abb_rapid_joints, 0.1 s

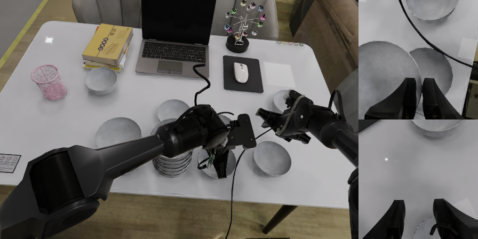R joints -7 96 -58 4 27 23, 382 -322 89, 43 -1 -90, -43 -88 -19, 33. L joints -60 125 -108 5 56 20, 280 -143 128, 26 -34 -91, -97 -13 -22, 7. Camera -9 1 691, 56 -5 -83, 2 -100 7
T_ROB_R: MoveAbsJ [-7.4,96.3,-58.2,4.0,26.5,23.2], vmax, fine, tool0;
T_ROB_R: g_MoveTo 33.5;
T_ROB_L: MoveAbsJ [-59.6,124.6,-107.8,5.1,55.8,19.9], vmax, fine, tool0;
T_ROB_L: g_MoveTo 7.1;

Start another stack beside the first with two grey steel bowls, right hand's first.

T_ROB_R: MoveAbsJ [-16.0,106.5,-73.6,3.5,29.8,20.3], vmax, fine, tool0;
T_ROB_R: g_MoveTo 34.1;
T_ROB_L: MoveAbsJ [-64.1,124.8,-103.1,6.8,52.5,15.0], vmax, fine, tool0;
T_ROB_L: g_MoveTo 0.0;
